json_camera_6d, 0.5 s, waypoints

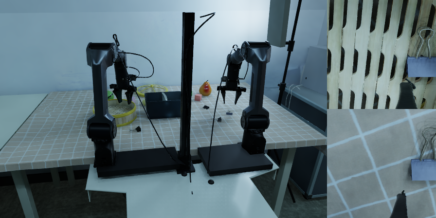R 352 -41 1288, 1 92 39, 98 7 -18, 51. L -194 -41 1220, 5 90 44, 91 14 -40, 47. Camera 565, 0 -91 -41
{"right": {"position": [0.352, -0.041, 1.288], "rotation": [0.190, -0.384, 0.904, 0.982, 0.069, -0.178], "gripper": 0.051}, "left": {"position": [-0.194, -0.041, 1.220], "rotation": [0.421, -0.415, 0.807, 0.906, 0.144, -0.398], "gripper": 0.047}}

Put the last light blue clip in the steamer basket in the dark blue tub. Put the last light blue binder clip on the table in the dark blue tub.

{"right": {"position": [0.352, -0.041, 1.288], "rotation": [0.190, -0.384, 0.904, 0.982, 0.069, -0.178], "gripper": 0.052}, "left": {"position": [-0.199, -0.033, 1.220], "rotation": [0.420, -0.382, 0.823, 0.907, 0.145, -0.396], "gripper": 0.048}}
